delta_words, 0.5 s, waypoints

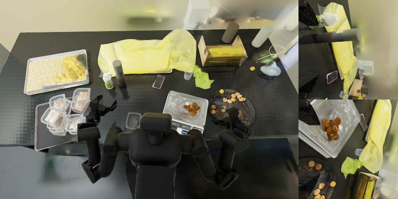R 495 1047 441, -17 63 76, 94 -14 33, 105. L -283 1051 560, 35 31 89, 93 1 -37, 105. Camera 1327, 1 89 46, 100 -1 0

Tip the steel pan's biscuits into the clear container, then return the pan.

R right 29 down 37 near 14 tipnear 4 ccw 5 tipright 41 close 23 L left 16 down 26 near 36 tipnear 11 cw 20 tipleft 6
